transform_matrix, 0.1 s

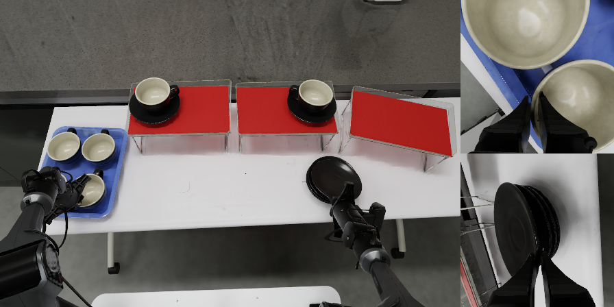R 304 -350 93, 67 -13 -73, -72 14 -68, 6. L 324 412 63, 14 11 -98, 82 -58 5, 8. Camera 1 0 936, 48 -5 -88, -4 -100 3
right matrix: -0.190 -0.719 0.669 0.304 -0.982 0.143 -0.126 -0.350 -0.005 -0.680 -0.733 0.093; gripper: 0.006
left matrix: 0.561 0.816 0.138 0.324 0.811 -0.575 0.107 0.412 0.167 0.052 -0.985 0.063; gripper: 0.008

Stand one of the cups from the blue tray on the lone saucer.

right matrix: -0.190 -0.678 0.710 0.311 -0.982 0.131 -0.138 -0.352 0.000 -0.723 -0.691 0.104; gripper: 0.000
left gripper: 0.000
